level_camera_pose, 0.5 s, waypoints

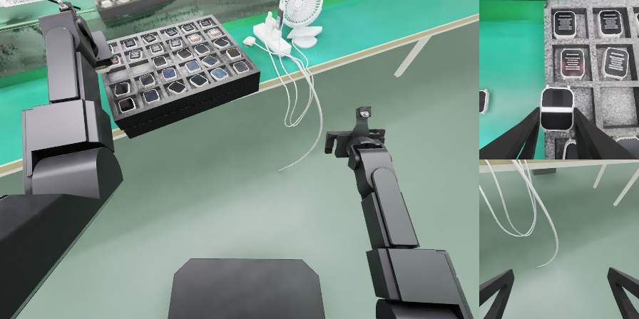R 318 513 382, 13 52 84, 99 -14 -6, 99. L -389 380 525, -24 82 52, 91 0 42, 37. Base. Camera 428, 0 87 50, 100 0 0
R580628346513552584599486494099 L403595381476582552591500542037 B500500500

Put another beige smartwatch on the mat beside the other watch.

L383599372475580554591500542026
